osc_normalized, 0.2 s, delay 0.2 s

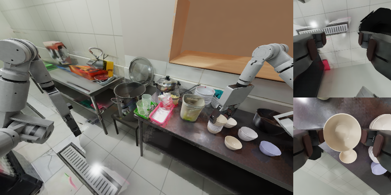R 531 -520 132, 1 0 -100, 22 -98 1, 83. L 443 440 151, -7 -3 -100, -66 -75 7, 102. Base. Camera 56 2 673, 81 -1 -59, -1 -100 1

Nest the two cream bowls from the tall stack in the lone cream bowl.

[-0.051, -0.023, 0.049, 0.000, 0.000, 0.000, -0.62, 0.000, 0.000, 0.000, 0.000, 0.000, 0.000, -1.00, 0.000, 0.000, 0.000]
